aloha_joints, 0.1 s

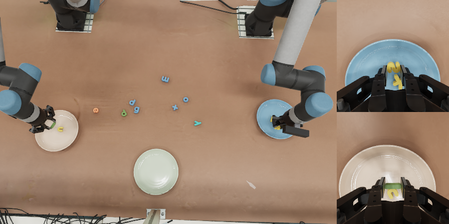R joints -190 -60 101 -131 -90 105, 624 -505 51, 0 0 -100, -91 42 0, 28. L joints -190 -64 106 -132 -90 1, 595 554 52, 0 0 -100, -20 -98 0, 23. Camera 873 43 1032, -31 0 -95, -3 100 1
[-3.320, -1.109, 1.847, -2.311, -1.570, 0.017, 0.27, -3.320, -1.044, 1.756, -2.283, -1.570, 1.825, 0.32]

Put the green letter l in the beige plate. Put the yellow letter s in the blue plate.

[-3.318, -1.077, 1.858, -2.348, -1.569, 0.019, 0.00, -3.321, -1.011, 1.763, -2.317, -1.573, 1.824, 0.00]
